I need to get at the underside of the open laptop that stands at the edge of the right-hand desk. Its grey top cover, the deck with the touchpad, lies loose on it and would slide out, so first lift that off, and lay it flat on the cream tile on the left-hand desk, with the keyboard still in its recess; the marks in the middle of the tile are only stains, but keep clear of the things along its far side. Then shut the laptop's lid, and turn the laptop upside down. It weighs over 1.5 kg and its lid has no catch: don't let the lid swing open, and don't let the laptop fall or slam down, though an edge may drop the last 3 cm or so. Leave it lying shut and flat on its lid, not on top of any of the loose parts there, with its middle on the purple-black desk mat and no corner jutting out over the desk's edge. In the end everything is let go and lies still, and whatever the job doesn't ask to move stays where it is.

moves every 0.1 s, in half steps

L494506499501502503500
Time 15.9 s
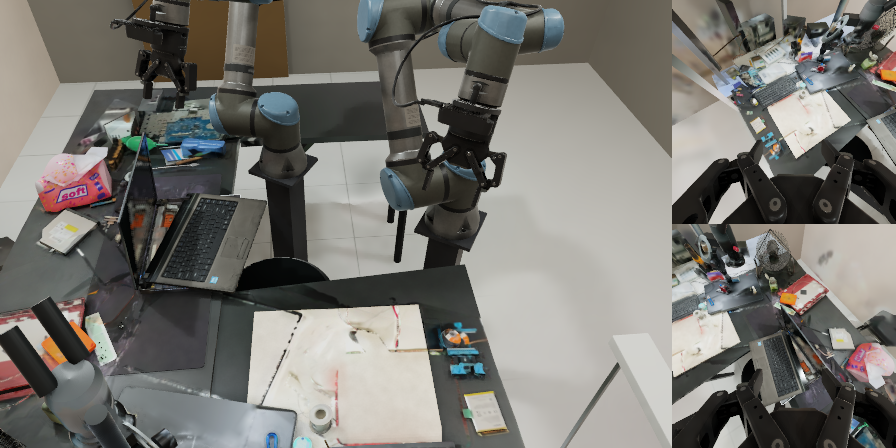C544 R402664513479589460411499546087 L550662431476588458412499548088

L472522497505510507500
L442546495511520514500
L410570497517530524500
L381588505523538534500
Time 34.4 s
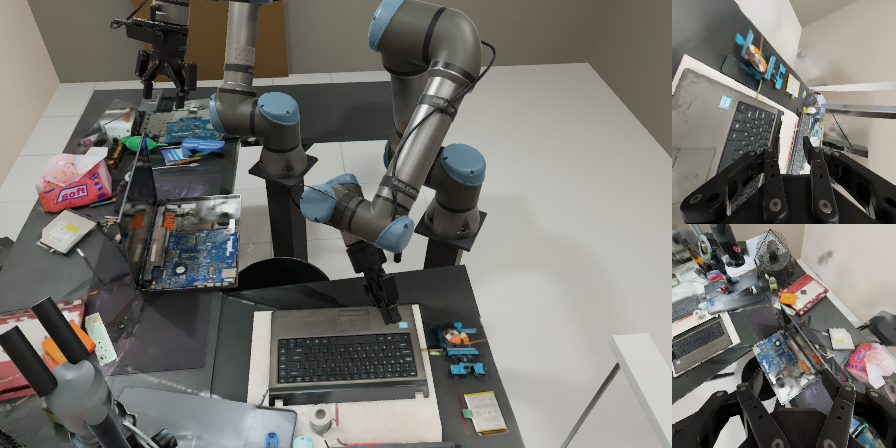C544 R402664513479589460411499546087 L536735416540558429528418449038

L717430421500442500500
L729428441500442500500
L739424466500440500500
L741422489500442500500
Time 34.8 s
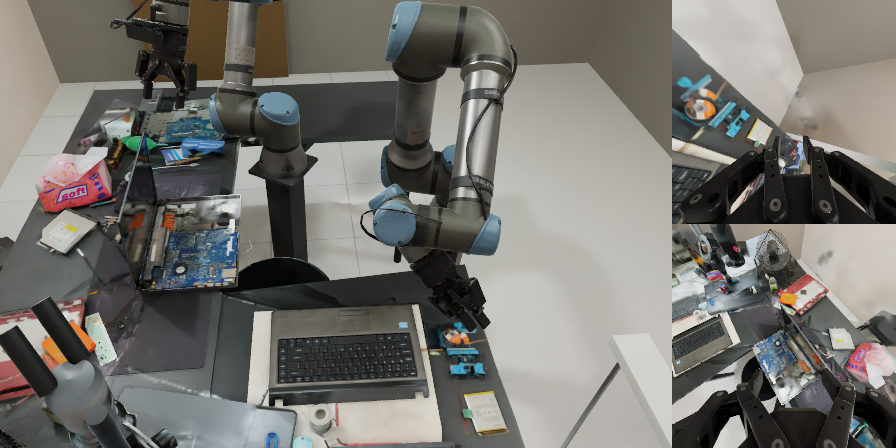C544 R402664513479589460411499546087 L578721406563558448544418463038

L735424513500442500500
L728426536498444499500
L712430555498446499500
L693432570500450500500
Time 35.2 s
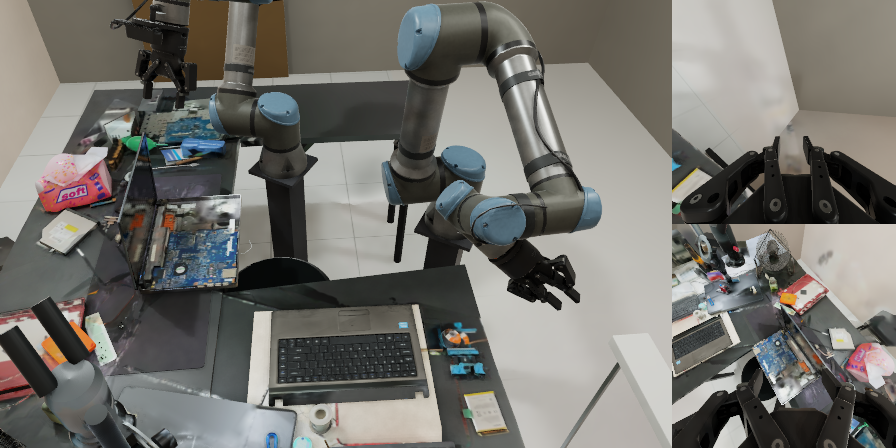C544 R402664513479589460411499546087 L619708413578557473554418481038

L671438579500454500500
L647444583500458500500
L619452580500464500500
L593460569500470500500
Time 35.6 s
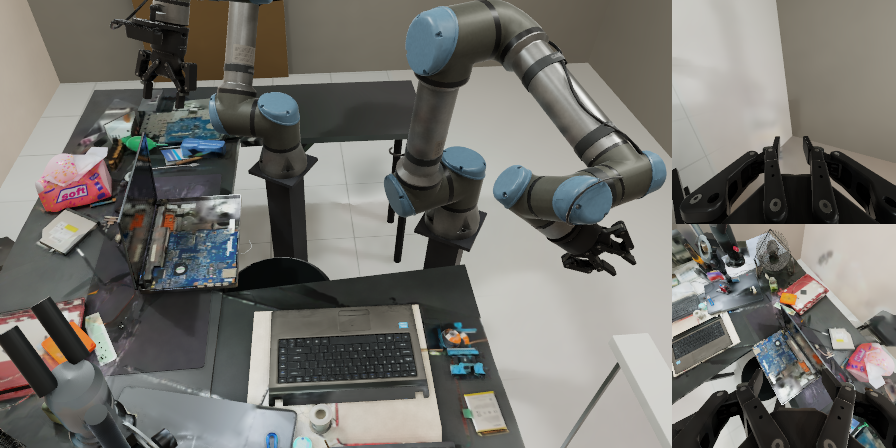C544 R402664513479589460411499546087 L644698427582557494557418495038

L565472553500480500500
L539482533500488500500
L517492515
L504498504
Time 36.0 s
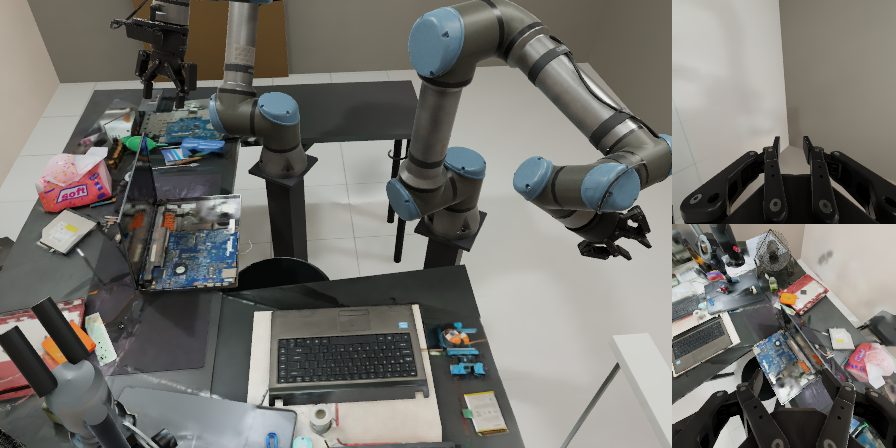C544 R402664513479589460411499546087 L651695433582557500557418499038

hold
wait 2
R497506496504496502500
R488522487512488504500
R474546476525476508500
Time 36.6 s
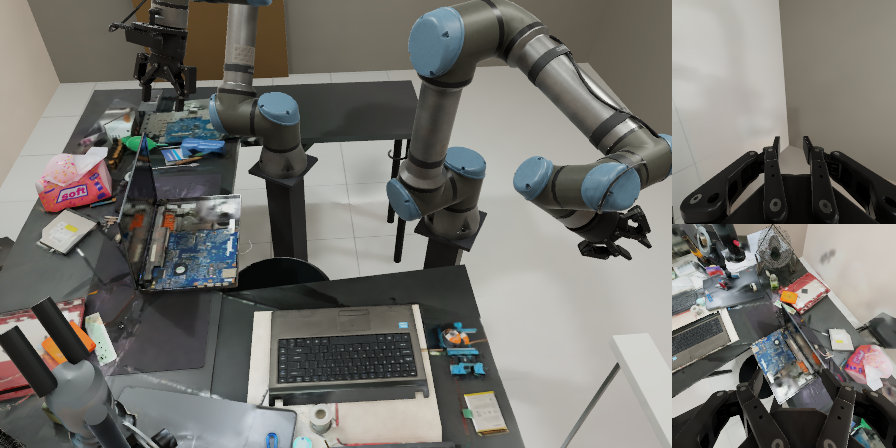C544 R401667511479591463409496541087 L651695433582557500557418499038

R462568470537466507500
R453586465544458506500
R448596469546454503500
R450598475545454500500
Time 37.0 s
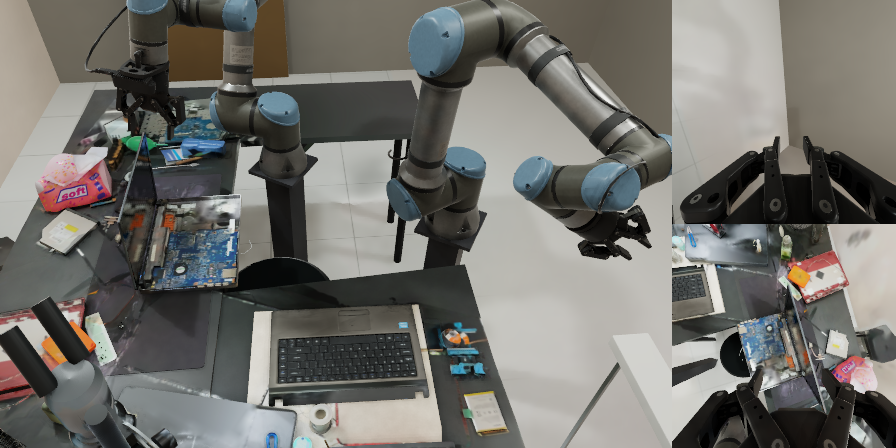C544 R392682505483597484402485513087 L651695433582557500557418499038

R453592483539458497500
R462576487531466496500
R474550494519478494500
R489522499508490497500
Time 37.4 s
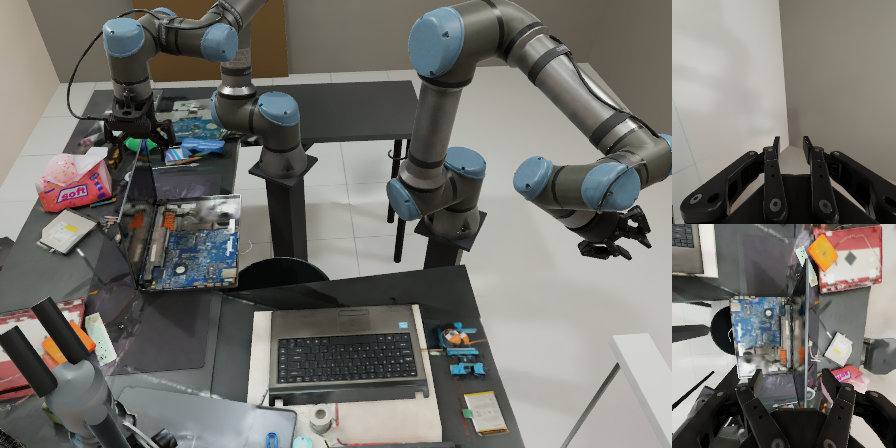C544 R386695503488599499401488491087 L651695433582557500557418499038

R497504501
hold
hold
hold
R498512499
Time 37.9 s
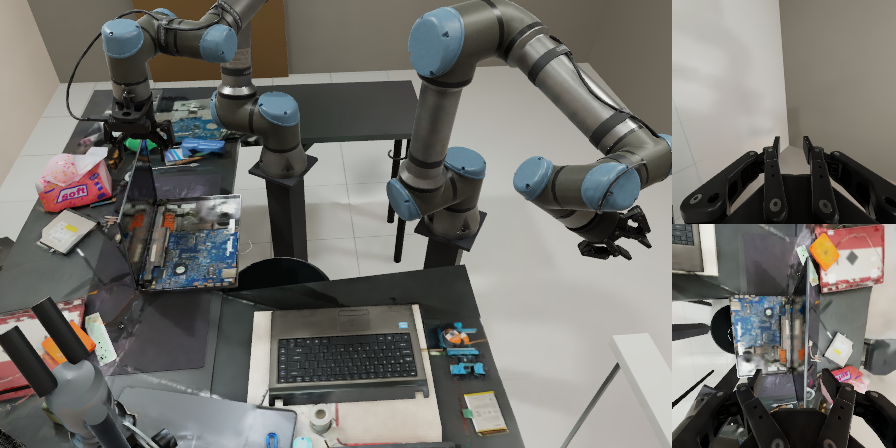C544 R386695503488599499401487491087 L651695433582557500557418499038

R496524500
R496534500501500503500
R495530502
R497530501500500504500
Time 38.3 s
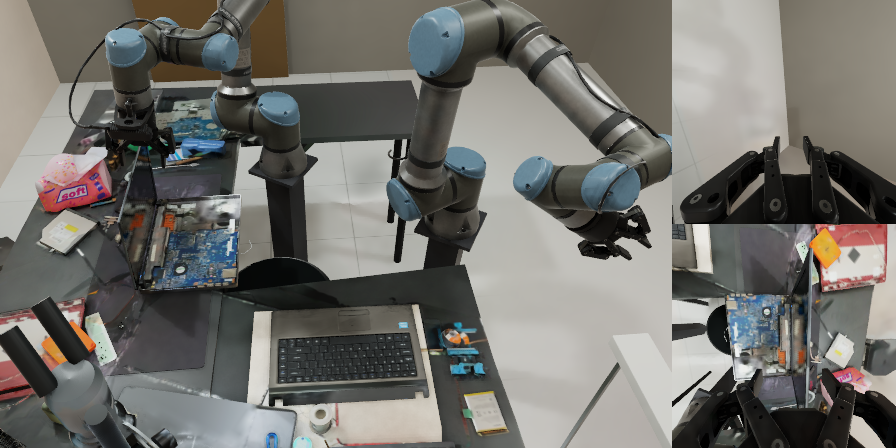C544 R385700503486599499401486491087 L651695433582557500557418499038

R499532502
R499536502500500504500
R499530502
R506528501499500506500
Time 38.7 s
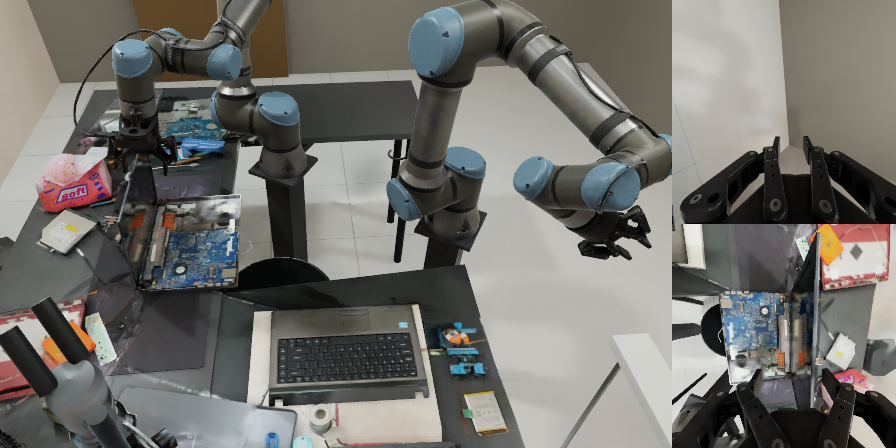C544 R385706504484599498402484491087 L651695433582557500557418499038

R514528503499500506500
R519528503500500509500
R514524503
R521516502499500506500
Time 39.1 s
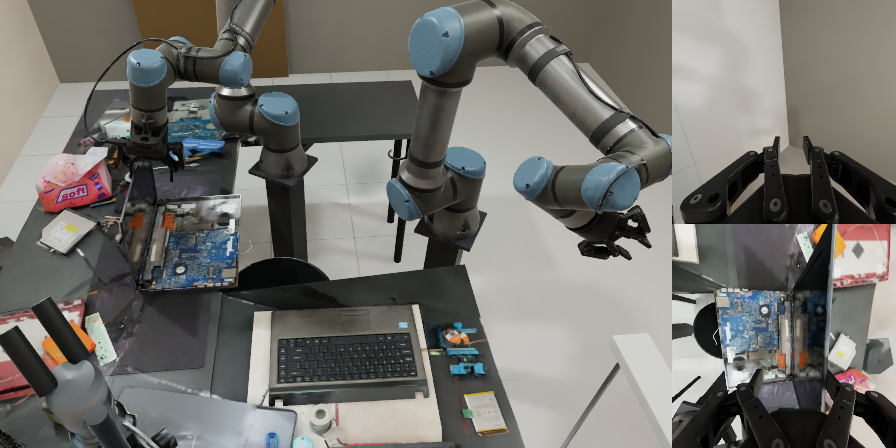C544 R388710504479598498403479491087 L651695433582557500557418499038

R528510503499500506500
R534508504499500511500
R527506505500500509500
R527510505499500511500
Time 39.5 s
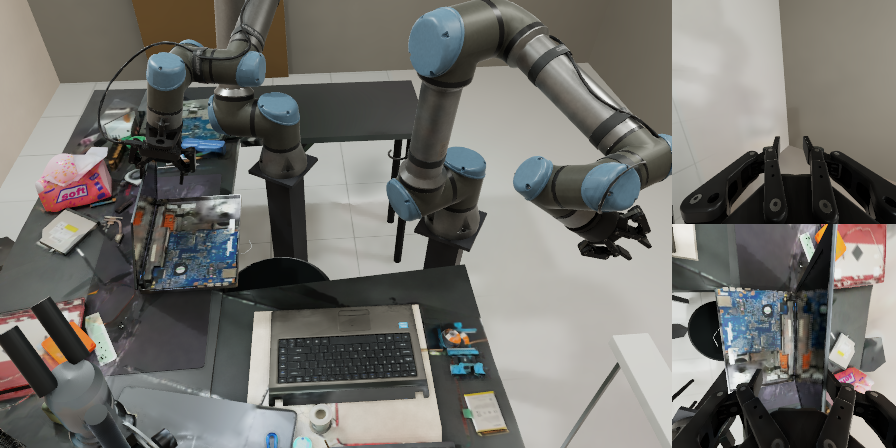C544 R393712504474596498404474491087 L651695433582557500557418499038

R527510505498500513500
R530514504499500515500
R526512502500500513500
R526514502500500513500
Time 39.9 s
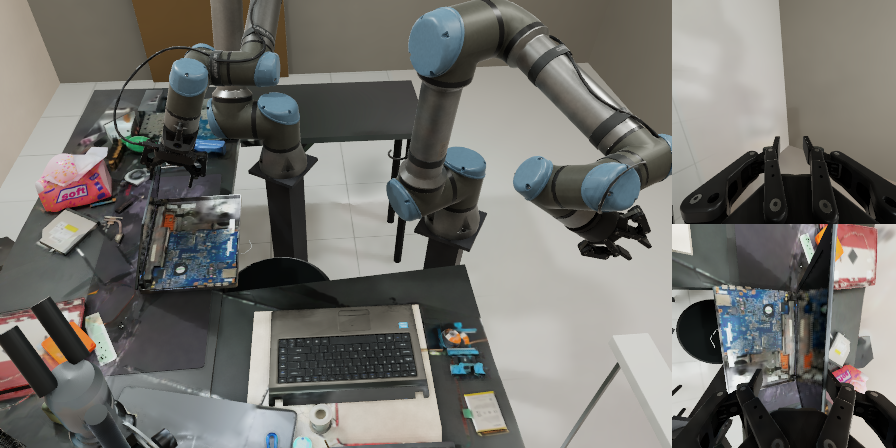C544 R398714505466594497407465491087 L651695433582557500557418499038

R527516505499500515500
R529516505499500515500
R525516504497500514500
R523516503498500513500
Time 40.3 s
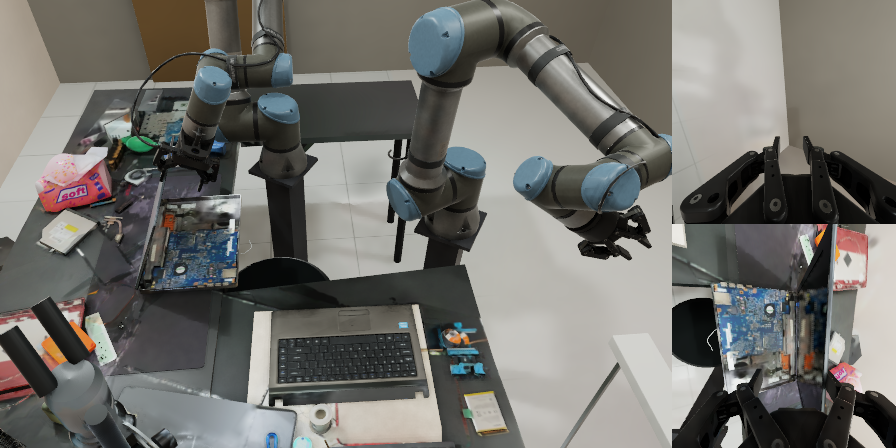C544 R403717505457590496410457492087 L651695433582557500557418499038

R523518503499500515500
R525518504499500515500
R525518504499500515500
R523518503500500513500
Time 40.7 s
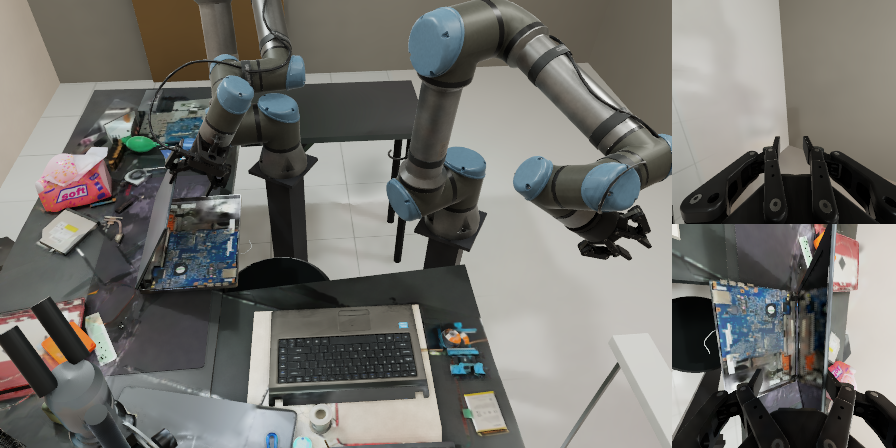C544 R407720506449586495415448492087 L651695433582557500557418499038

R523520503500500513500
R523522503499500515500
R521522504499500515500
R519522503499500515500
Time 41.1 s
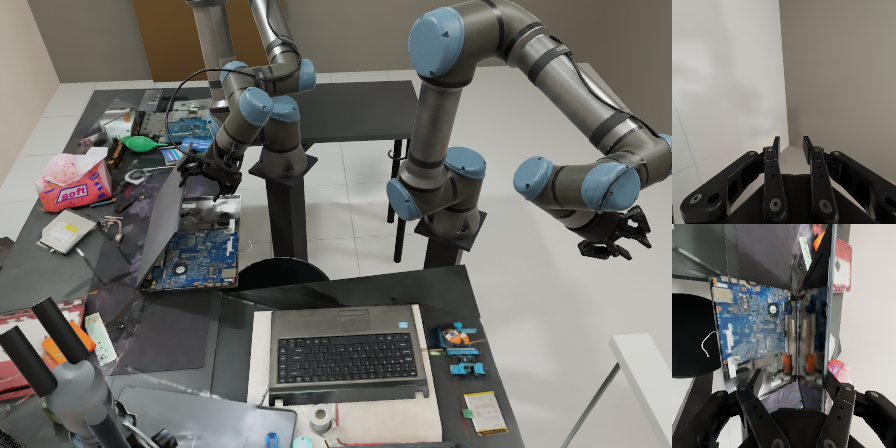C544 R411723506441580495420441493087 L651695433582557500557418499038

R519522503499500515500
R521524504499500515500
R519522503500500513500
R518524505500500513500
